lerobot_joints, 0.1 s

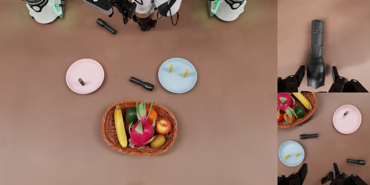R joints 42 8 11 -85 0 93 83, 365 -48 434, -1 0 -100, -50 -87 1, 57. L joints -66 22 -9 -133 -12 147 136, 97 53 20, -21 9 -97, 37 93 0, 60. Camera 856 33 1050, -33 -2 -94, 0 100 -2
{"right_j1.pos": 41.8, "right_j2.pos": 8.4, "right_j3.pos": 10.6, "right_j4.pos": -84.8, "right_j5.pos": -0.2, "right_j6.pos": 93.2, "right_j7.pos": 82.9, "right_grip.pos": 64, "left_j1.pos": -65.8, "left_j2.pos": 22.0, "left_j3.pos": -9.4, "left_j4.pos": -132.8, "left_j5.pos": -12.4, "left_j6.pos": 146.7, "left_j7.pos": 136.1, "left_grip.pos": 67}

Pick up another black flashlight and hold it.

{"right_j1.pos": 41.8, "right_j2.pos": 8.4, "right_j3.pos": 10.6, "right_j4.pos": -84.8, "right_j5.pos": -0.2, "right_j6.pos": 93.2, "right_j7.pos": 82.9, "right_grip.pos": 65, "left_j1.pos": -65.9, "left_j2.pos": 23.2, "left_j3.pos": -9.5, "left_j4.pos": -132.0, "left_j5.pos": -12.5, "left_j6.pos": 146.9, "left_j7.pos": 136.1, "left_grip.pos": 67}
